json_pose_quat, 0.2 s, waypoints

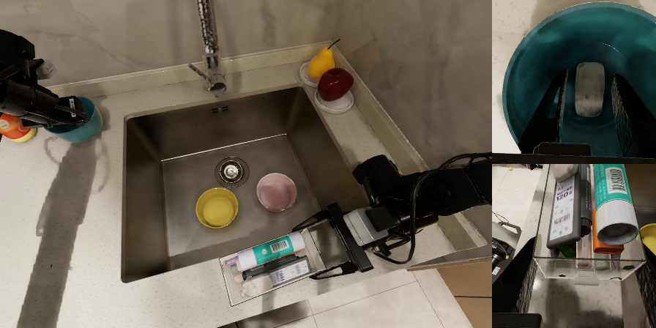R 286 -72 28, -29 89 -35, 95 31 0, 70. L 578 435 26, 45 9 -89, 19 -98 0, 34. Camera 228 33 429, 50 0 -87, 0 -100 0
{"right": {"position": [0.286, -0.072, 0.028], "rotation": [0.463, -0.481, -0.664, -0.336], "gripper": 0.070}, "left": {"position": [0.578, 0.435, 0.026], "rotation": [0.022, -0.967, -0.095, -0.237], "gripper": 0.034}}

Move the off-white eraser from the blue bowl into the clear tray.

{"right": {"gripper": 0.063}, "left": {"position": [0.576, 0.434, 0.015], "rotation": [0.024, -0.967, -0.093, -0.236], "gripper": 0.035}}
